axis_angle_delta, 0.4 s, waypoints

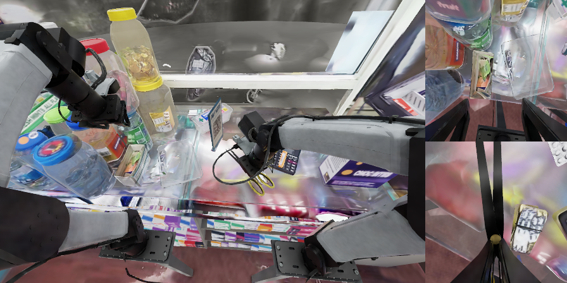R 242 -91 71, 19 13 -97, 57 -82 1, 9. L 245 316 275, 39 6 -92, 17 -99 0, 59. Camera -81 -4 559, 68 9 -72, 8 -100 -4

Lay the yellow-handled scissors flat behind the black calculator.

right position: 12.9 -11.3 2.6; rotation: 0.71 -0.38 -0.59 2.5; gripper: 0.0
left position: 0.0 0.0 0.0; rotation: 0.45 -0.56 -0.70 0.1; gripper: 6.0
